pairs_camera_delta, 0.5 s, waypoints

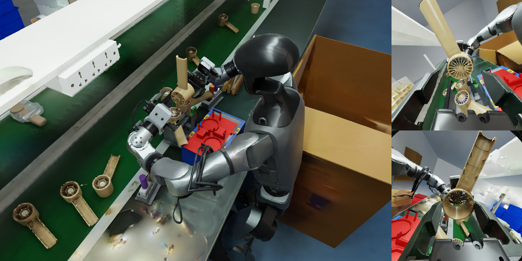R -30 -126 853, -38 48 -79, -81 -59 3, 57. L -63 -84 819, 58 -69 44, 74 67 6, 81. Camera 801, 0 -67 -74

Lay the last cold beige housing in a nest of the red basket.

R: position x=+7 y=+5 z=+1 rotation rx=+14.0 ry=+5.7 rz=-7.6 grip=-40 | L: position x=-54 y=+24 z=-44 rotation rx=+1.0 ry=-8.9 rz=-10.5 grip=+1
